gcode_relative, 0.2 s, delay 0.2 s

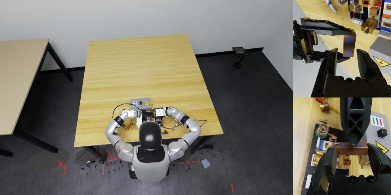R 317 -30 125, 20 82 -53, 90 5 43, 44. L 312 -11 136, 32 -70 -64, 28 71 -65, 30. Camera -199 20 1181, 53 -1 -85, -3 -100 -1

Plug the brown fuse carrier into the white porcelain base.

T1 G91 G1 X0.0 Y0.0 Z0.0 A0.0 B0.0 C0.0 S30.8
T2 G91 G1 X1.8 Y-3.6 Z-3.8 A0.0 B0.0 C0.0 S29.2
